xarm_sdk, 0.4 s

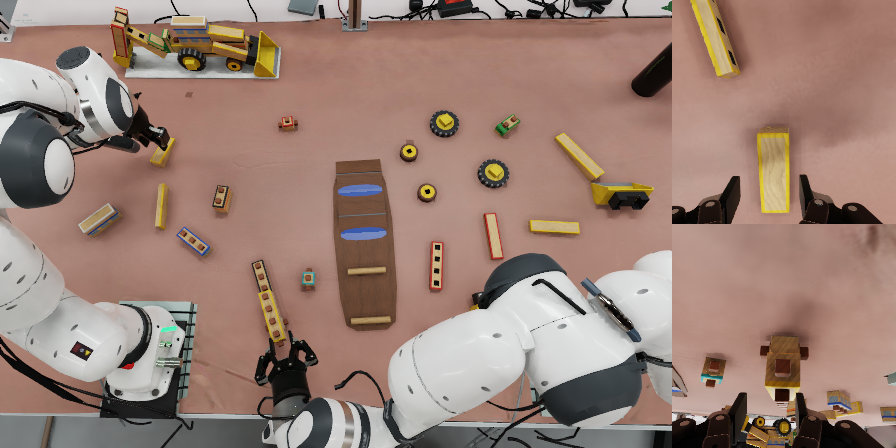R -13 179 88, 75 27 -60, -35 94 -2, 44. L 515 564 65, 0 -1 -100, 25 97 -1, 53. Camera -49 27 1057, 31 3 -95, 0 -100 -3
right.set_servo_cartesian([-12.6, 179.4, 88.5, -178.4, 52.8, -158.4])
right.set_gripper_position(422)
left.set_servo_cartesian([514.9, 563.9, 65.5, -179.3, 0.0, 165.7])
left.set_gripper_position(506)

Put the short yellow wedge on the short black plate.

right.set_servo_cartesian([-12.6, 179.5, 88.4, -178.3, 52.8, -158.3])
right.set_gripper_position(415)
left.set_servo_cartesian([515.7, 564.8, 29.7, -179.9, 0.3, 165.7])
left.set_gripper_position(507)
